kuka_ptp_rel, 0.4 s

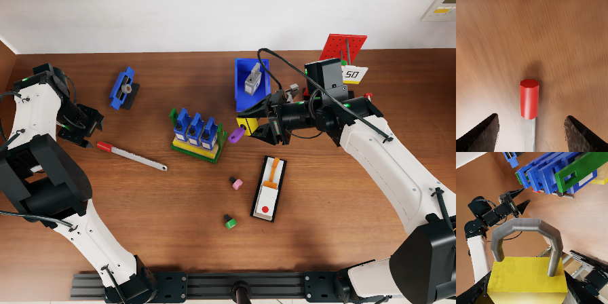R joints 15 96 76 -32 -57 72, 349 -4 237, 10 90 -43, -53 -32 -78, 44. L joints 25 128 107 -67 0 -45, 398 431 69, 2 1 -100, 93 -36 2, 53. Camera 56 36 790, 37 1 -93, -1 -100 -1

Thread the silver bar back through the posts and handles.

R: GRIP(30.4)
L: PTP_REL {A1 -0.08, A2 0.18, A3 0.25, A4 -0.18, A5 0.02, A6 -0.09}
L: GRIP(54.3)
